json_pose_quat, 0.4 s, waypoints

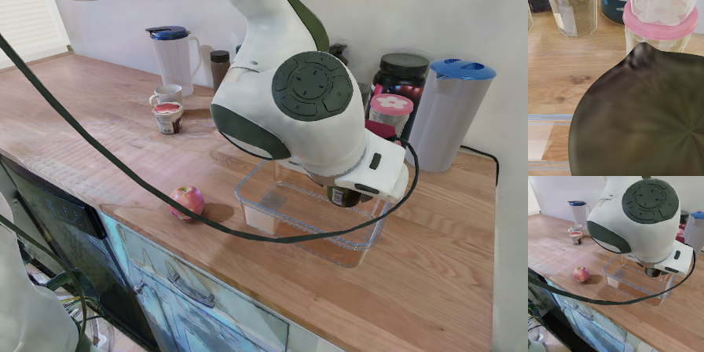R 448 -264 91, 61 -1 -79, -2 -100 0, 72. Camera -9 -356 463, 69 39 -61, 49 -87 0
{"arm": {"position": [0.448, -0.264, 0.091], "rotation": [0.002, 0.947, -0.008, 0.321], "gripper": 0.072}}

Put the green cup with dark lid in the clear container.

{"arm": {"position": [0.450, -0.266, 0.046], "rotation": [0.003, 0.946, -0.007, 0.323], "gripper": 0.067}}
